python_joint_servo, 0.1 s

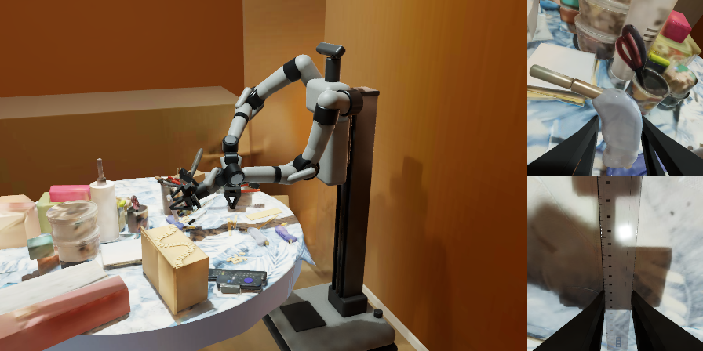R joints -52 28 -78 -85 -44 -19 -62, 395 -37 13, 0 0 -100, 22 97 0, 27. L joints -2 -12 2 -94 4 32 -3, 660 118 122, 92 -14 -37, -4 -96 28, 41. Camera 908 1767 825, -32 -88 -34, -94 34 0
right.servo_j([-0.906, 0.489, -1.363, -1.487, -0.762, -0.336, -1.077])
right.gripper.move(0.027)
left.servo_j([-0.032, -0.210, 0.033, -1.632, 0.075, 0.562, -0.051])
left.gripper.move(0.041)

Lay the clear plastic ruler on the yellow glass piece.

right.gripper.move(0.000)
left.servo_j([-0.025, -0.062, 0.008, -1.753, 0.071, 0.727, -0.138])
left.gripper.move(0.000)
